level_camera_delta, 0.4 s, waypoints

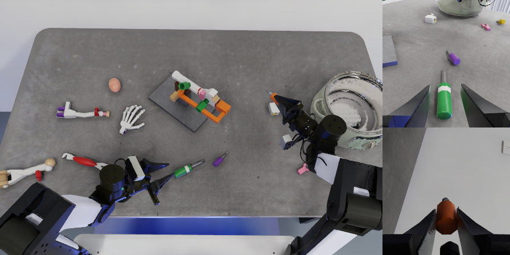R 280 756 457, -61 7 79, -20 -98 -7, 21. L -53 846 257, 85 29 44, 48 -6 -88, 33. Camera 928, 2 90 43, 100 -2 0

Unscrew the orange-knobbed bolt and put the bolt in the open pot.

R605465520460528545479 L499500501500501500501
